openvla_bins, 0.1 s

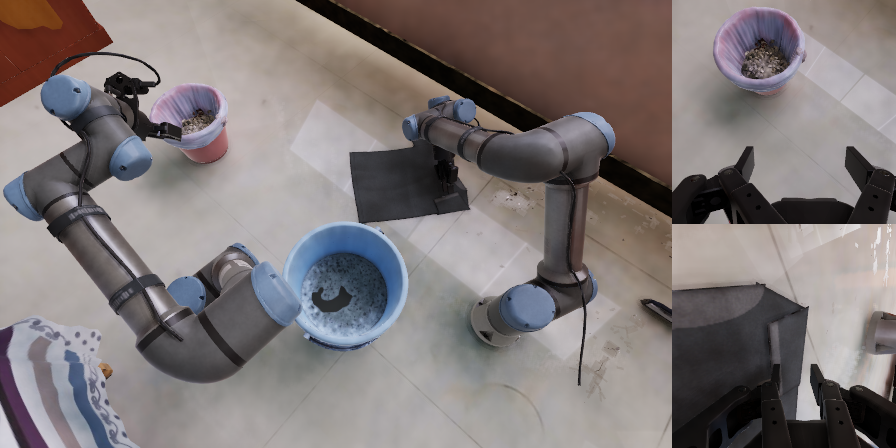R 410 -127 1251, 20 94 29, 16 26 -95, 32. L -453 -225 892, 4 -3 100, 100 2 -4, 88. Camera 1126, -1 -43 -90

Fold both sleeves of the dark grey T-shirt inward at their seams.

127 125 125 128 128 128 94 128 128 128 128 128 128 255
